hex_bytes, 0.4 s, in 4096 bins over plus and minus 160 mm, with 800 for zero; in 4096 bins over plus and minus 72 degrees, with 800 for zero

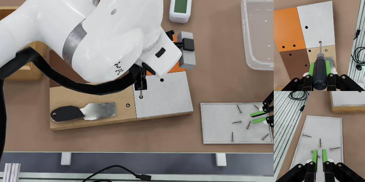R 337 817 204, -78 61 -12, -15 0 99, 14. L -13 646 272, 0 100 0, 8 0 -100, 27. Camera 856, -3 94 34, 100 3 0

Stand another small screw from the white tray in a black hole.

80F8027FB7FA7EA7FCD587F982C8037F77FE384FFF
